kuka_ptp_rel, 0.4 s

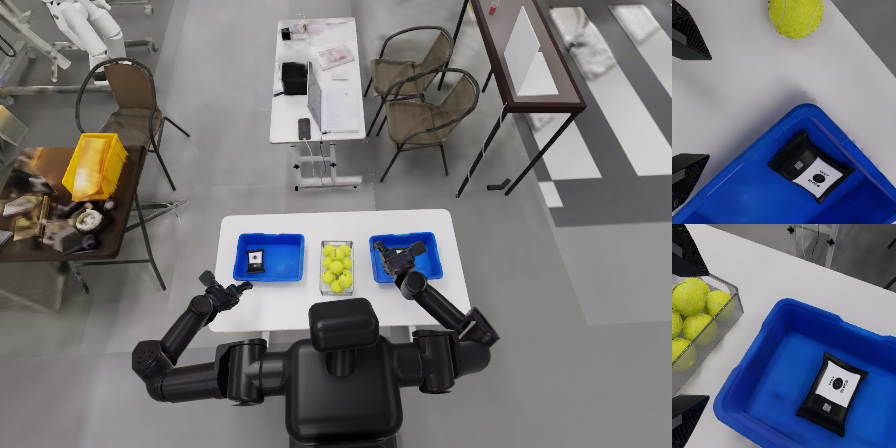R joints -14 -44 36 -113 -126 -17 -64, 467 -202 223, 44 15 -89, -79 -40 -46, 100. L joints -2 69 -31 -95 128 20 34, 374 393 125, 32 -14 -94, 61 -73 32, 82. Camera -81 14 1602, 46 -2 -89, -6 -100 0

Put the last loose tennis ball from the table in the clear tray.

R: GRIP(99.7)
L: PTP_REL {A1 -2.39, A2 -1.11, A3 3.41, A4 20.36, A5 -5.86, A6 13.15, A7 -12.40}
L: GRIP(83.4)
